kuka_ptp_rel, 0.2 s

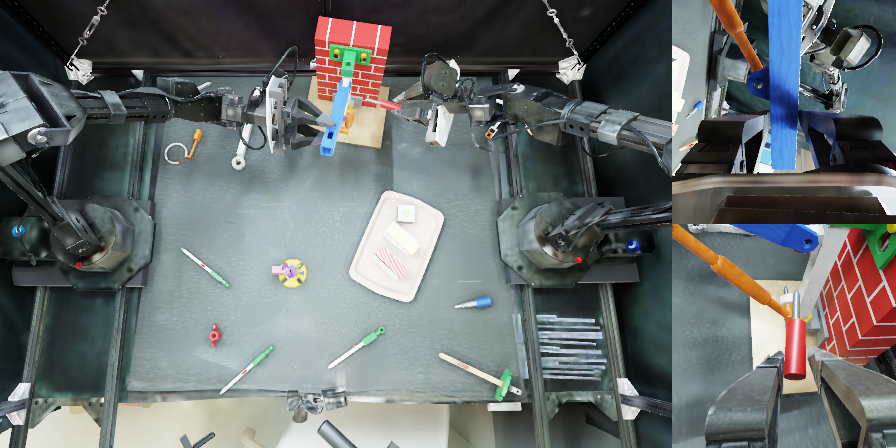R joints -52 -10 49 -82 -28 51, 244 -144 161, 28 81 -52, 96 -22 17, 14. L joints 39 15 32 57 -64 -145, 164 -8 216, -18 -98 0, 34 -6 94, 22. Camera -165 -10 877, 23 -1 -97, -1 -100 1

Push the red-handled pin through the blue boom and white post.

R: PTP_REL {A1 -0.30, A2 0.72, A3 -0.88, A4 0.25, A5 -0.49, A6 -0.95}
R: GRIP(0.0)
L: GRIP(0.0)
